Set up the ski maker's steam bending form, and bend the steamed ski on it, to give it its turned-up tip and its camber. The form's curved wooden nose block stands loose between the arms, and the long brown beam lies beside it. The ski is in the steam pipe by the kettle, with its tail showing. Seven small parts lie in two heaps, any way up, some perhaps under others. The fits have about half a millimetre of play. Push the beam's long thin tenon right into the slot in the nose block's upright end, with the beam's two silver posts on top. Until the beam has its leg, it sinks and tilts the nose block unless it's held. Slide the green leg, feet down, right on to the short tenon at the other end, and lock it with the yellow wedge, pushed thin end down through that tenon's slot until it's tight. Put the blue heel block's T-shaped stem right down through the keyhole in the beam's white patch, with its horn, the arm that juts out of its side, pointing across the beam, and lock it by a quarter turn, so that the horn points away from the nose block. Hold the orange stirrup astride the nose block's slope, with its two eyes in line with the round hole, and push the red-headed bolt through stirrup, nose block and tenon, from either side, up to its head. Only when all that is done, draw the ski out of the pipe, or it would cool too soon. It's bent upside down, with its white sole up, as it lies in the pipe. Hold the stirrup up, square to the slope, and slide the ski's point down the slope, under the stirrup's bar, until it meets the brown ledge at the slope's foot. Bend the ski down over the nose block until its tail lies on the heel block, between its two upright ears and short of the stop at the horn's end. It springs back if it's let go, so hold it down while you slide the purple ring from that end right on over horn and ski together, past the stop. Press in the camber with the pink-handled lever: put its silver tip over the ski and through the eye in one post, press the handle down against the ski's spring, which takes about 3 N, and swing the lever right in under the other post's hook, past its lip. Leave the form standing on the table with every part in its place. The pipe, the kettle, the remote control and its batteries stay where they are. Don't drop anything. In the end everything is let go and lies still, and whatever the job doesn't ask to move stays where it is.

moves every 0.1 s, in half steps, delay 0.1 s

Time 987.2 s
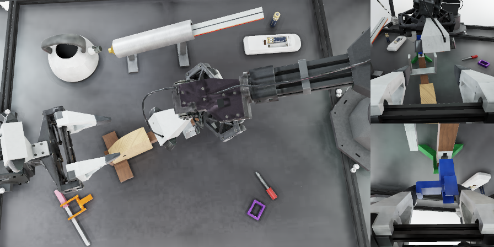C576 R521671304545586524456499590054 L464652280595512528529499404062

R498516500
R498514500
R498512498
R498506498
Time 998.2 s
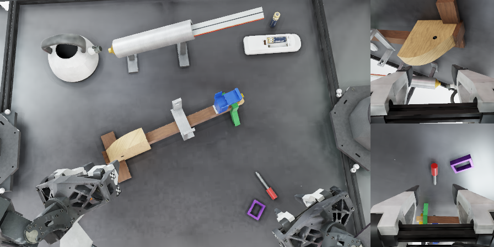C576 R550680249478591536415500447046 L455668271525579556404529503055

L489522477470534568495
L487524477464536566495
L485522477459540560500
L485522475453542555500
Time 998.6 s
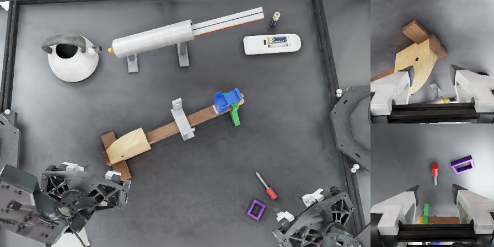C576 R550681249478591536415500447046 L452673269498592538405487528050

L485524473445542549500
L487522473441542545500
L487520473436542537500
L490516471430542530500
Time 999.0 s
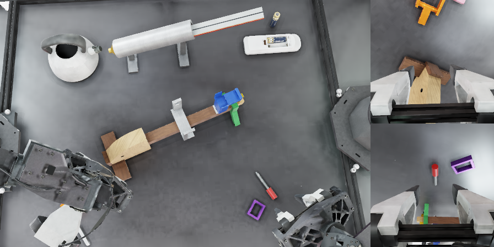C576 R550681249478591536415501447046 L449678266475596510426474562050

L494510468433538518495
L498504464437532509495
L500500468454522503500
L499498474468516502500
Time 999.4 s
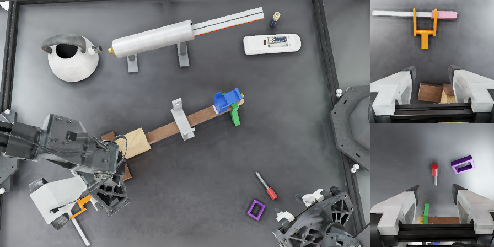C576 R550681249478591536415501447046 L448681262465592483446494584046

L501496484482508501500
L505494490490502499500
L506494494
L506494496
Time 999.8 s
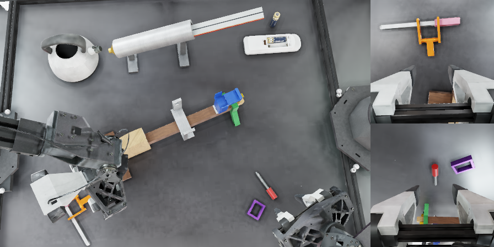C576 R550681249478591536415501447046 L448681260462590478449499586046

L506494496
L506496496
L506496498
L504496498
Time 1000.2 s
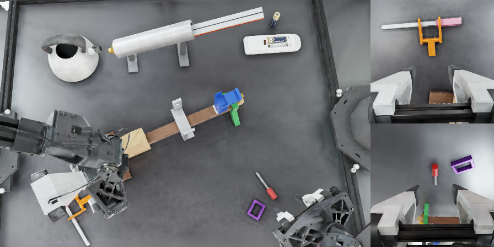C576 R550681249478591536415501447046 L448681260463590477449500586046

L504498500
hold
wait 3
L476532493510496505482
L453564485517494511482
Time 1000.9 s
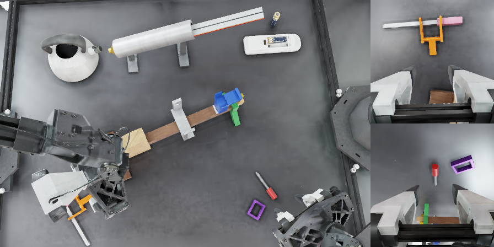C576 R550681249478591536415501447046 L449682260464591477447500585038

L453572483514496509490
L465564484508500504500
L476544493
L478532495
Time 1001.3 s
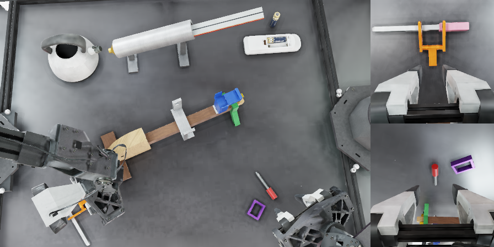C576 R550681249478591536415501447046 L445691258464591481445495584028

L480524495
L482522495
L482518495
L482514497
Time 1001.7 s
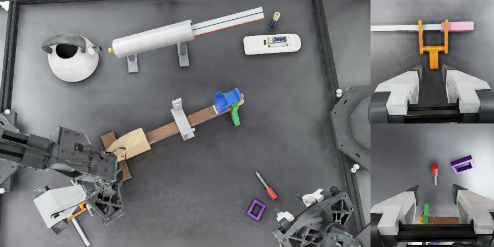C576 R550681249478591536415501447046 L444694257464591481445495583028

L482510497
L482510499
L482510499
L488506497
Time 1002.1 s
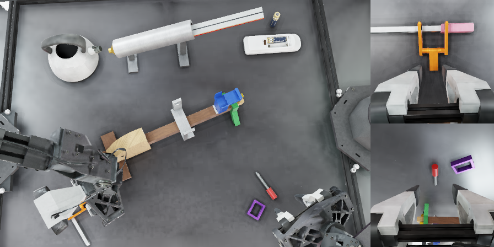C576 R550681249478591536415501447046 L443695257463591482446494584028

L492504500
L496502500
hold
hold
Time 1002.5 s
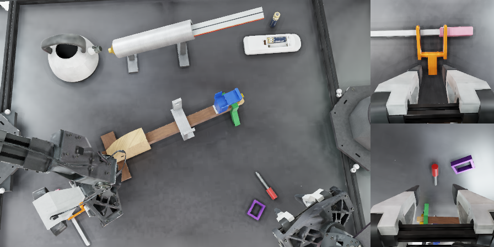C576 R550681249478591536415501447046 L442695257462591482446494584028

L500500500500500498472
L500500500500500500472
L500500500500500500486
L502498500500500498489
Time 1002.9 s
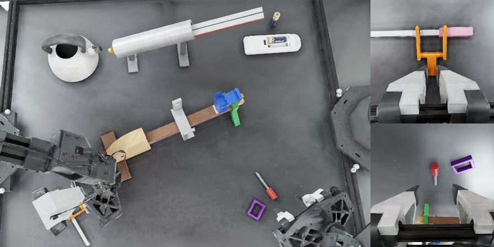C576 R550681249478591536415501447046 L442695257462591482446493584011

L500498500500500498489
L500498500500500500489
L510476499498500496490
L522450497499500490490
L516428499498500494490
L508418502
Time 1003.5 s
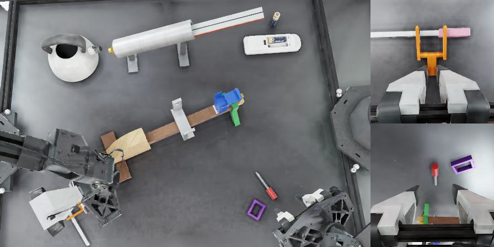C576 R550681249478591536415501447046 L443689257463591482445495584011

L502434502500500502490
L502452502
L504474502
L508484500
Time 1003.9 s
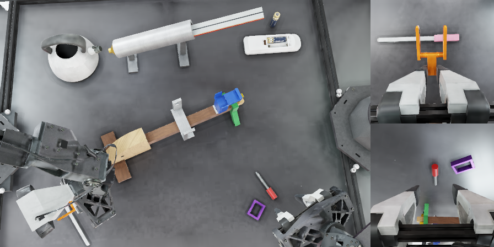C576 R550681249478591536415501447046 L441681257461590482446493584011

L512490501
L512492501
L512492501
L512492501
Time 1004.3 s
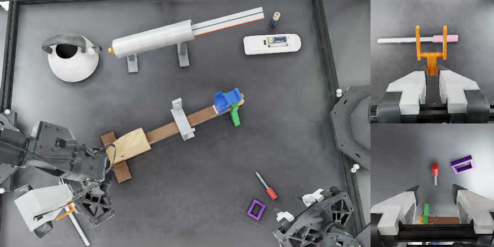C576 R550681249478591536415501447046 L441681257461590482446493584011

L510494501
L504496500
hold
hold
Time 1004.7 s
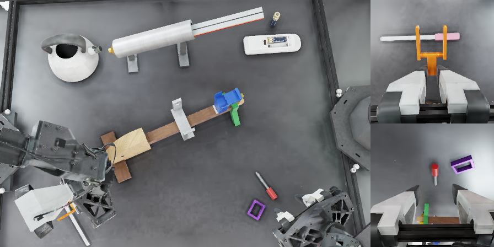C576 R550681249478591536415501447046 L442680257462591482446494584011

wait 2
R495536524502502496482
R487572545504504494482
R485574545502502496490
R484558529500500502500
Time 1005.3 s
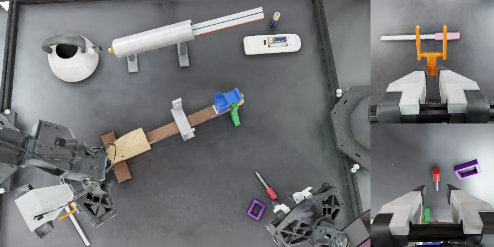C576 R548689254481591537414502449029 L442680257462591482446494584011

R491538516
R497528512
R499518510
R500516508500500500500
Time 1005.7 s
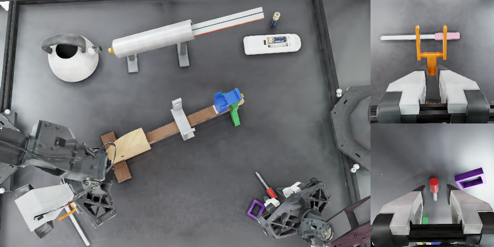C576 R546694255479591536415500448029 L442680257462591482446494584011

R502510508
R504506508
R506504508
R506504506
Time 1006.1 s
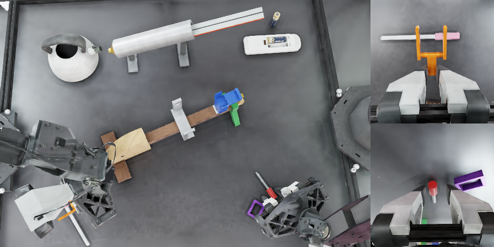C576 R545695255478591535415500448029 L442680257462591482446494584011

R506504506
R504502506
R504502504
R502502504
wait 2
R502502500500500500471
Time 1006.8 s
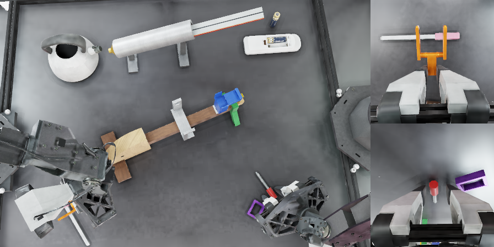C576 R546695255478591536415500448029 L442680257462591482446494584011

R502502502500500498471
R502502500500500498485
R502500500500500498489
R502500500500500498489
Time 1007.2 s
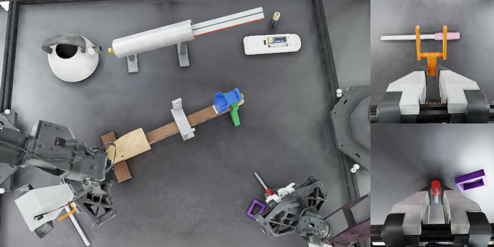C576 R545695255478591536415500447011 L442680257462591482446494584011

R502502500500500498489
R496476492496500502490
R491452483494502506490
R493428488494500506490
R497412490498498502490
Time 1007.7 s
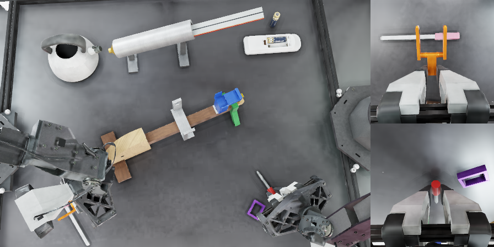C576 R546691256478591536414500448011 L442680257462591482446494584011

R498428494
R498448496500500500490
R496468492
R493478490
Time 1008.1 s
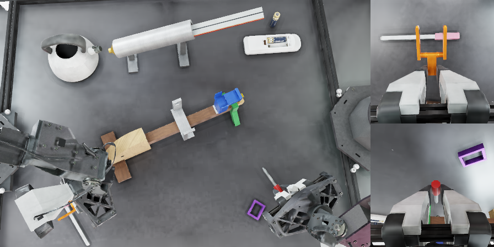C576 R548683257480591537414503448011 L442680257462591482446494584011

R491484487
R489484487496498504490
R489484487
R493488490
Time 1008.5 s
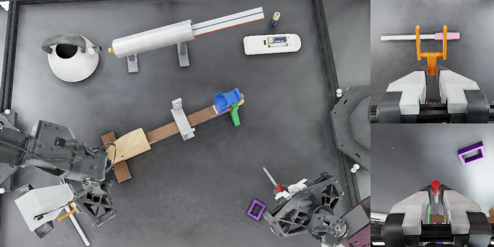C576 R547681256480591537414502448011 L442680257462591482446494584011

R496494494
R498498498
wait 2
R438502503497508518490 L494498508514472503490
R378506505496518536490 L489496513528442504490
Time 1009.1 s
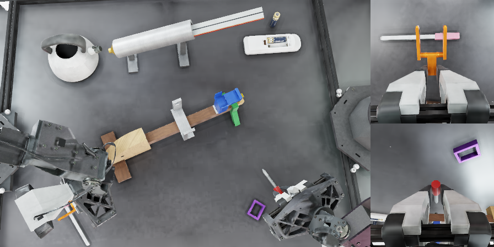C576 R544680255477591535414498449011 L442680257463591482441492580011

R347508510494520544490 L487498519534428502490
R349510514494516544490 L489500521534424500490
R353508510492512544490 L491502520534422500490
R355508508492508542490 L493504520532422500490
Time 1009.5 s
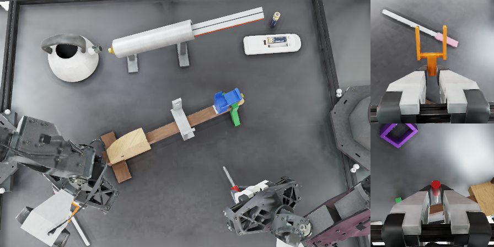C576 R517680257457583534413471461011 L440678260470594485411478539011

R355508508490506539490 L493504522530422498490
R355508508488504539490 L491504522530422498490
R355510510486502537490 L491502520528420496490
R355510508484500535490 L493502520526420495490
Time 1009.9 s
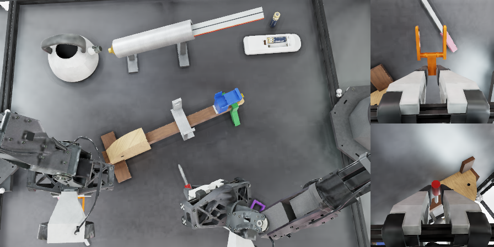C576 R492681258439573530421447468011 L438678262478597489404477484011

R365512507482498531490 L493504520522420495490
R374516503482494529490 L493504520522420493490
R416516503489492519490 L493506520520420493490
R452512507495492510490 L495504520518420493490
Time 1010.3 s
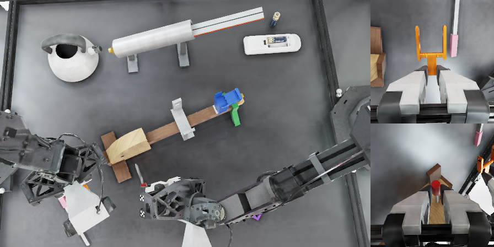C576 R471683259426564521432431473011 L436677264486599493426485435011

R482506503498496504490 L495504520517420491490
R492504500 L495504522517418491490
R498502500 L495504522515418491490
L495506522513418491490
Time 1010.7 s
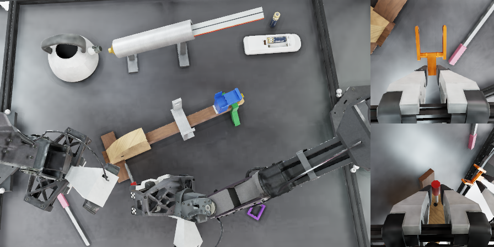C576 R469684259425563520434430472011 L435677266494600497470495405011

L499508520511422491490
L499508520509426490490
L507512522508430492490
L513516525508434492490
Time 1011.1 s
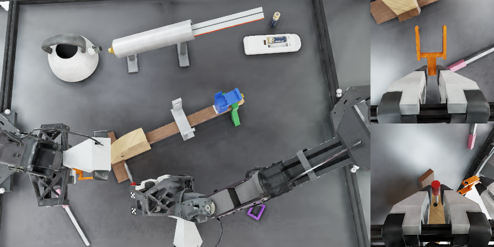C576 R469684259425563520434430472011 L436677268501600500519500402011

L521520523506458494490
L525522519504478494490
L517518513502492498490
L512512509
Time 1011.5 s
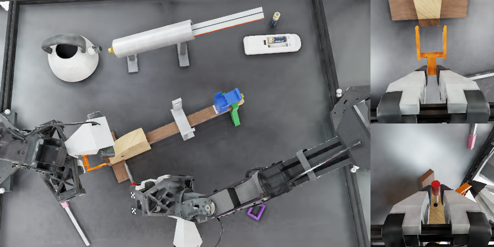C576 R469684259425563520434430472011 L439680270504600502538500408011

L508506506
L506506504
L506506502
L506504502
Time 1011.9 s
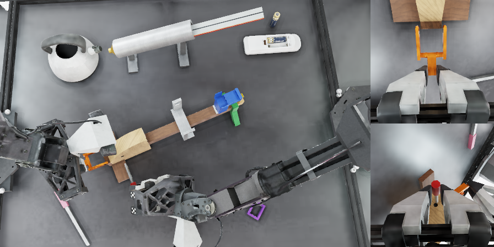C576 R469684259425563520434430472011 L439680270503600502539500408011

L506504502
L506502502
L504500502
hold
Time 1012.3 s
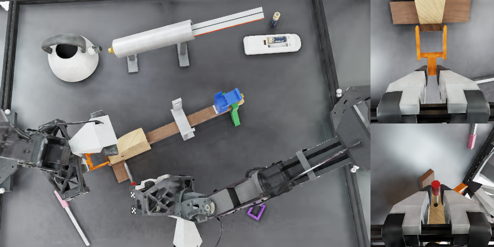C576 R469684260425563520434430472011 L440681271503600502539501408011

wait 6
L506502502
L510504505
L508504504
L504502504
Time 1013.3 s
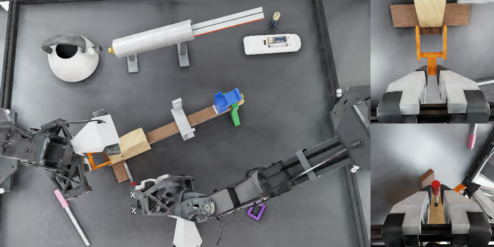C576 R469684260425563520434430472011 L441681271504600502539501408011

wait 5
L504500500
L508500502
L508502502
L506504504
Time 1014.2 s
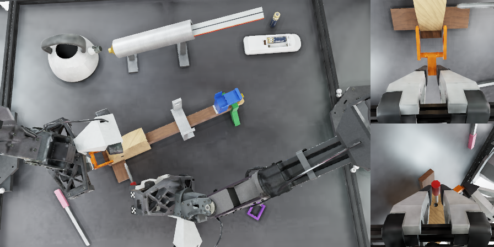C576 R469684260425563520434430472011 L442681272504600502539501408011

L506502502
L506502502
hold
hold
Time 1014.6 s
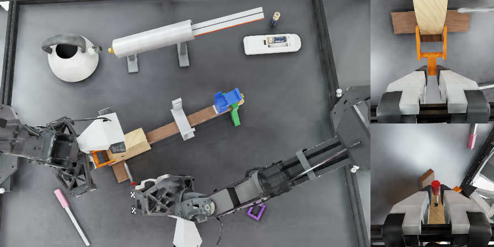C576 R469684260425563520434430472011 L443682272504600502539501408011

hold
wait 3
L508500502
L514502505
L518502507
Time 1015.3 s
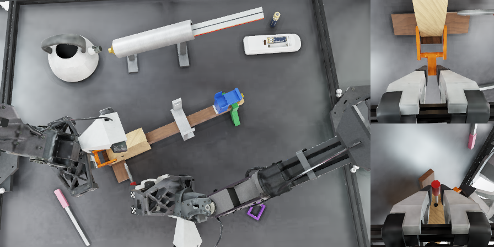C576 R469684260425563520434430472011 L444682273504600502539501408011

L516502507
L516502507
L514502505
L512502505
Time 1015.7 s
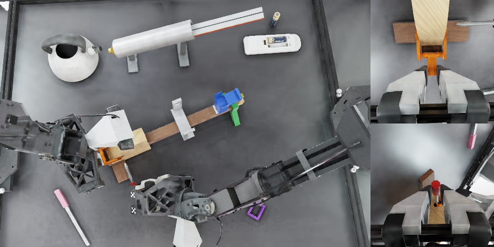C576 R469684260425563520434430472011 L447682274503600502539501408011

L510502503
L506500502
hold
hold
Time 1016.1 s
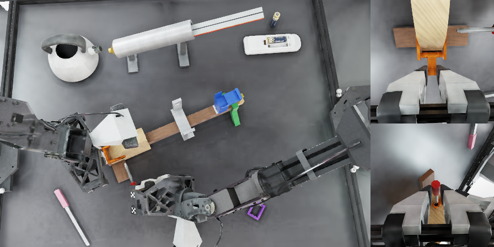C576 R469684260425563520434430472011 L448682274503600502539501408011

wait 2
R496502508
R495502516
R495504518
R495504516
R500504506
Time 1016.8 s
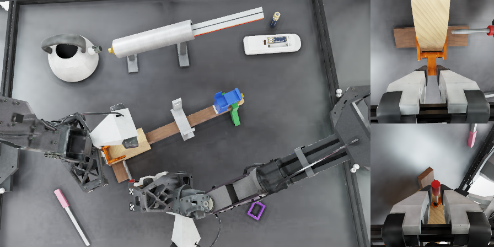C576 R468684262425563520434430473011 L448682274503600502539501408011

R500504502
hold
hold
hold
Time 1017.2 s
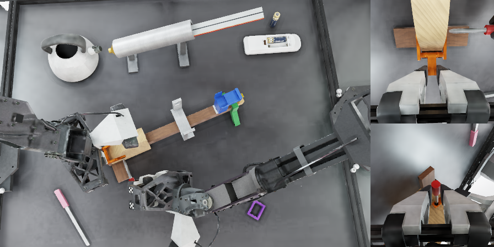C576 R468684262425563519434430472011 L448682274504600502539501408011

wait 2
R500502506
R500500508
R499500512
R499500512
R499500512
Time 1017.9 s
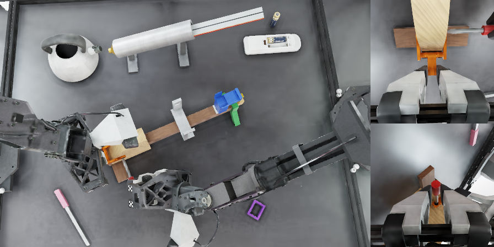C576 R467684263425563519434430472011 L448682274504600502539501408011

R499500512
R499500512
R499500512
R499500510
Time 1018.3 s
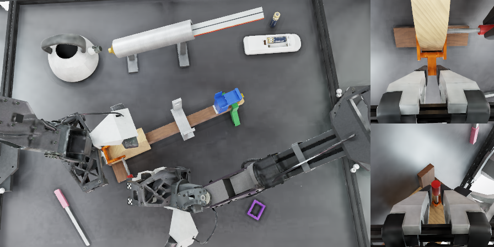C576 R467684264425563519434430472011 L448682274503600502539501408011

R499500510
R499500510
R499500510
R499500510
R499500510
R502500508
R502500506
R502500504
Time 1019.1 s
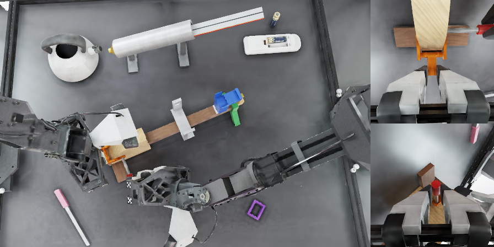C576 R466684265425563520434430473011 L448682275503600502539501408011

hold
R502500496
R502500496
R502502496
R502500496
R502500496
R502500496
hold
R498500508
R493500518
R491500524
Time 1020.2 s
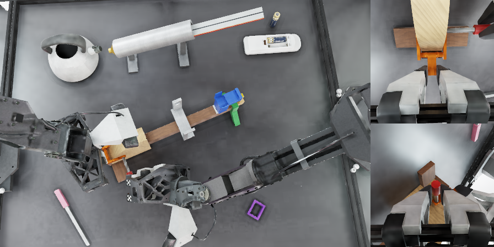C576 R466685265425563519434430472011 L448682275503600502539501408011

R490498530
R490498530
R490500528
R490500528
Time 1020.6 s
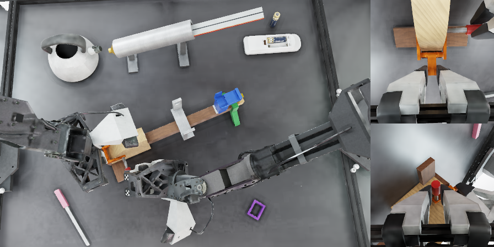C576 R465685268425563519434430472011 L448682275503600502539501408011

R490498528
R490498528
R490500528
R490498528
